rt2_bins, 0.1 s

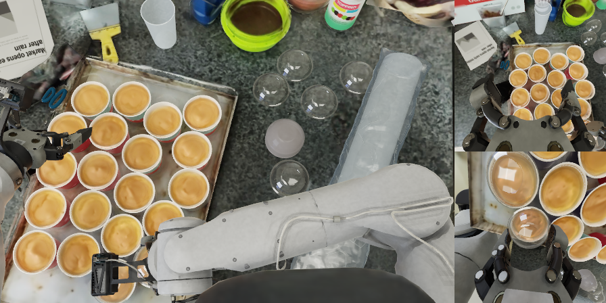R 210 184 94, -2 34 -94, 100 8 0, 75. L 456 350 239, 77 -21 -60, -26 -96 -1, 121. Camera 190 41 916, 29 0 -96, 0 -100 0

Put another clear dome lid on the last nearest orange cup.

0 128 128 127 128 128 128 128 128 128 128 128 128 128 0
